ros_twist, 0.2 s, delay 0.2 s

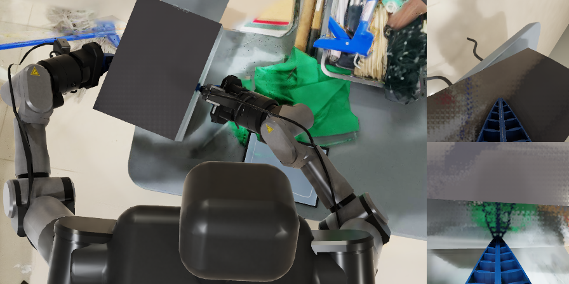R 419 43 116, 42 72 -55, 91 -32 27, 0. L 490 270 127, 49 -55 -68, 68 -25 69, 0. Camera 47 0 1446, 17 1 -98, 4 -100 0

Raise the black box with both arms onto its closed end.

right_twist: {linear: {x: 0.003, y: 0.005, z: 0.055}, angular: {x: -0.17, y: -0.44, z: 0.01}}
right_gripper: {position: 0.000}
left_twist: {linear: {x: 0.000, y: 0.004, z: 0.050}, angular: {x: -0.16, y: -0.47, z: -0.01}}
left_gripper: {position: 0.000}
